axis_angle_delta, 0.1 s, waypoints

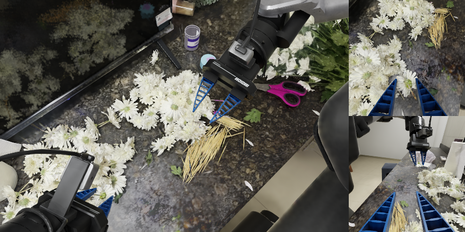R 308 -24 157, -22 96 -19, 97 24 9, 39. L 315 243 125, 24 -57 -79, -89 -45 5, 34. Camera 144 200 675, 35 -29 -89, -65 -76 0

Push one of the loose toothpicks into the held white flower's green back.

right position: 0.0 0.0 0.0; rotation: 0.25 -0.58 -0.78 0.6; gripper: 4.0
left position: 6.4 7.6 -2.9; rotation: 0.60 0.47 0.65 7.1; gripper: 3.3
